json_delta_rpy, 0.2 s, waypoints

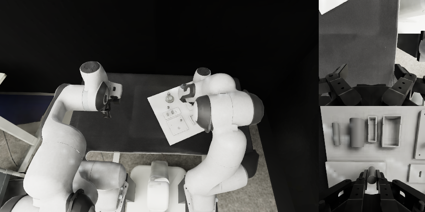R 516 -240 78, 0 -3 -100, -43 90 -2, 15. L 329 243 318, 1 0 -100, -100 0 -1, 85. Camera -122 -15 1177, 48 1 -88, 3 -100 1

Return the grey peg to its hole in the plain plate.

{"right": {"position": {"x": 10.1, "y": 5.5, "z": -14.8}, "rotation": {"roll": 1.5, "pitch": 0.0, "yaw": 0.3}, "grip": 0.00}}
